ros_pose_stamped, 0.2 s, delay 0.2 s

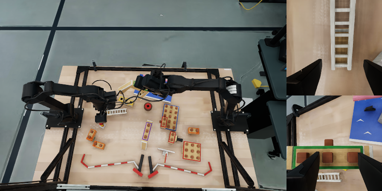R 136 16 202, 47 47 -74, -6 -83 -56, 45. L 40 265 56, 0 0 -100, -99 -12 0, 53. Camera -307 13 1034, 42 1 -91, 2 -100 0
right_pose: {position: {x: 0.1355, y: 0.0160, z: 0.2015}, orientation: {x: -0.929, y: 0.097, z: -0.224, w: 0.279}}
right_gripper: {position: 0.0450}
left_pose: {position: {x: 0.0402, y: 0.2647, z: 0.0556}, orientation: {x: -0.748, y: 0.664, z: 0.000, w: 0.000}}
left_gripper: {position: 0.0526}

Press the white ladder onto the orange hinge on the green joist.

right_pose: {position: {x: 0.1356, y: 0.0159, z: 0.2014}, orientation: {x: -0.929, y: 0.097, z: -0.224, w: 0.279}}
right_gripper: {position: 0.0000}
left_pose: {position: {x: 0.0406, y: 0.2645, z: 0.0438}, orientation: {x: -0.747, y: 0.665, z: 0.001, w: 0.001}}
left_gripper: {position: 0.0532}
